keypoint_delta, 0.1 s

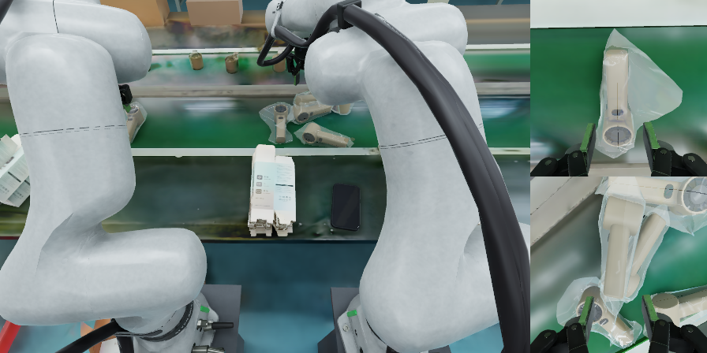R 121 600 848, 3 100 0, 81 -3 -58, 52. L -531 625 770, 0 100 8, -100 0 1, 51. Camera 717, -2 80 59, 100 3 0

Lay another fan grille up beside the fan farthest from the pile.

R504491507511500508496501503 L500500500504501500495501500
